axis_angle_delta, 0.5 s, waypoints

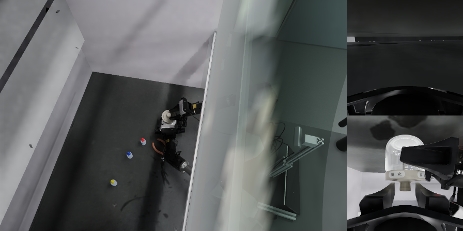R 493 -176 99, 87 21 -45, -24 97 0, 39. L 507 -165 45, 28 -94 -16, 96 29 1, 80. Camera 352 386 1295, 10 -42 -90, -97 -23 0

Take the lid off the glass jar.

right position: 1.2 0.3 -0.1; rotation: 0.17 -0.97 -0.18 1.6; gripper: 0.0
left position: 0.0 0.0 0.0; rotation: -0.71 0.59 0.39 0.1; gripper: 3.9
